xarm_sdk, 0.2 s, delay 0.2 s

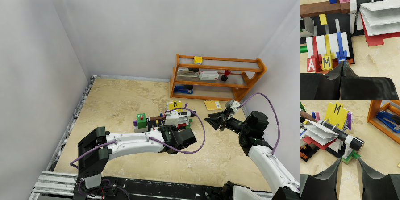R 322 -221 198, 64 75 -18, 76 -65 0, 27. L 243 -16 130, 76 5 -64, 8 -100 1, 0. Camera -83 53 819, 62 4 -79, 8 -100 2
right.set_servo_cartesian([322.2, -221.0, 198.2, -179.0, -79.5, 48.4])
right.set_gripper_position(259)
left.set_servo_cartesian([243.5, -16.3, 130.1, 178.9, -50.0, 5.6])
left.set_gripper_position(0)

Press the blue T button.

right.set_servo_cartesian([322.2, -221.0, 198.2, -178.4, -79.4, 47.8])
right.set_gripper_position(269)
left.set_servo_cartesian([240.9, 1.9, 151.6, 180.8, -48.1, 3.6])
